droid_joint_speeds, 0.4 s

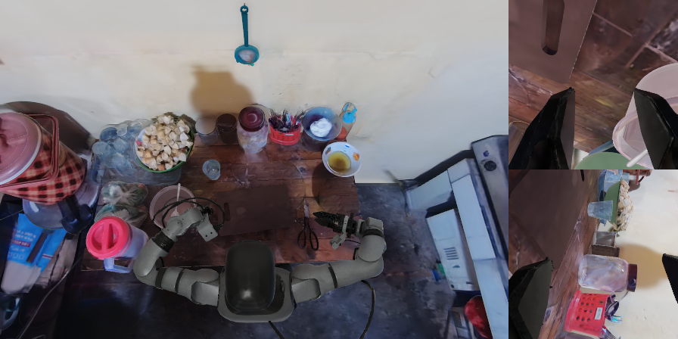R joints -48 -89 77 27 -69 -53 -82, 218 -228 139, 35 90 -25, 6 24 97, 79. L joints -42 84 -30 -25 20 -22 -75, 255 179 106, 29 -6 -96, -43 88 -19, 43. Camera 8 -3 1114, 38 -1 -92, -4 -100 -1

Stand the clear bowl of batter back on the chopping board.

[0.00, 0.00, 0.00, 0.00, 0.00, 0.00, 0.00, 0.00, -0.08, 1.74, -1.03, -0.22, -0.90, 0.23, 1.61, 0.47]
